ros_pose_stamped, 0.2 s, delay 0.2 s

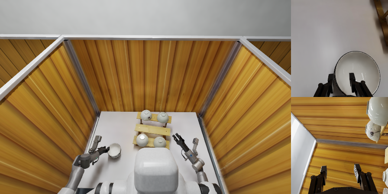R 404 -184 267, 73 60 32, 25 20 -95, 52. L 358 375 134, 66 -26 -71, -18 -96 19, 30. Camera -94 50 1219, 69 0 -72, 1 -100 0
right_pose: {position: {x: 0.4044, y: -0.1842, z: 0.2666}, orientation: {x: -0.527, y: 0.249, z: -0.351, w: 0.733}}
right_gripper: {position: 0.0523}
left_pose: {position: {x: 0.3581, y: 0.3750, z: 0.1342}, orientation: {x: 0.922, y: -0.051, z: 0.362, w: 0.124}}
left_gripper: {position: 0.0304}

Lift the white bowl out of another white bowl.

right_pose: {position: {x: 0.4042, y: -0.1841, z: 0.2666}, orientation: {x: -0.528, y: 0.249, z: -0.352, w: 0.732}}
right_gripper: {position: 0.0540}
left_pose: {position: {x: 0.3537, y: 0.3873, z: 0.1218}, orientation: {x: 0.926, y: -0.040, z: 0.355, w: 0.119}}
left_gripper: {position: 0.0296}
